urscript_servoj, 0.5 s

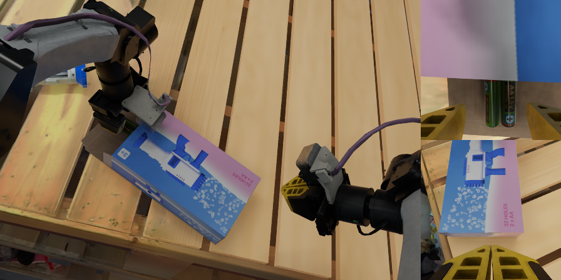R joints -28 83 66 -79 -45 -98, 248 -249 171, 26 66 -71, 92 -38 -1, 0. L joints -21 125 97 -60 14 89, 381 59 35, -5 -23 -97, -94 34 -3, 50. Camera 1 -5 709, 49 -15 -86, 16 -95 26
servoj([-0.4839, 1.4483, 1.1516, -1.3788, -0.7774, -1.7026]) # right
rq_move(255) # right
servoj([-0.3728, 2.1811, 1.6875, -1.0417, 0.2406, 1.5460]) # left
rq_move(120) # left

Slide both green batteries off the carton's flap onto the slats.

servoj([-0.3781, 2.2223, 1.6814, -1.0348, 0.2241, 1.5368]) # left
rq_move(146) # left
